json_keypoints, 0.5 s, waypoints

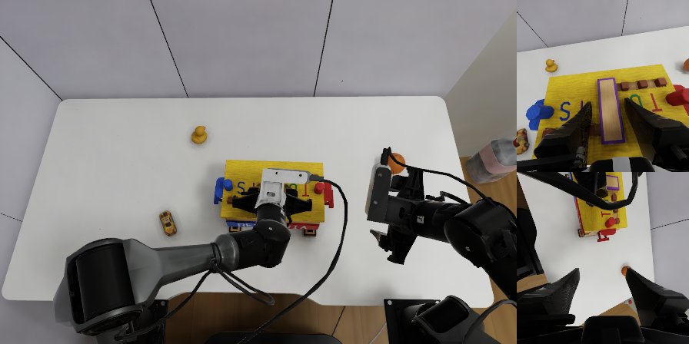R 196 -205 236, 39 22 -89, 91 -25 33, 81. L 278 1 143, 70 -4 -72, -6 -100 0, 55. Camera 12 8 854, 40 3 -92, 0 -100 -4
{"right": {"points": [150.0, -232.0, 343.6, 150.2, -192.5, 219.5, 242.4, -217.5, 253.0]}, "left": {"points": [194.0, 6.1, 229.3, 275.5, -36.2, 143.3, 279.9, 38.8, 143.4]}}

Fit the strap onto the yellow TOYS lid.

{"right": {"points": [231.5, -231.9, 331.5, 224.9, -190.4, 207.9, 309.6, -245.1, 227.7]}, "left": {"points": [173.1, -1.3, 257.3, 252.9, -41.2, 171.0, 258.6, 22.3, 170.4]}}
